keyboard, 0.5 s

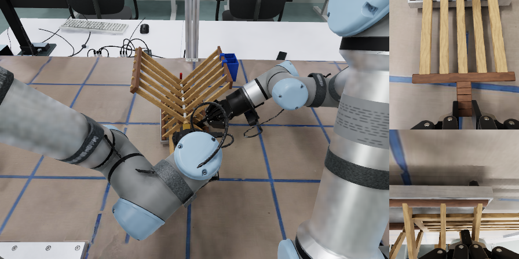R 29 559 566, -82 55 -16, 18 -1 -98, 0. L -1 580 364, -4 91 42, 100 0 9, 18. Camera 630, 1 72 70, 100 -1 0

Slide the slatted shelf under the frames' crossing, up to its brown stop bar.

R> x1 L> a3 f1 w33 x18
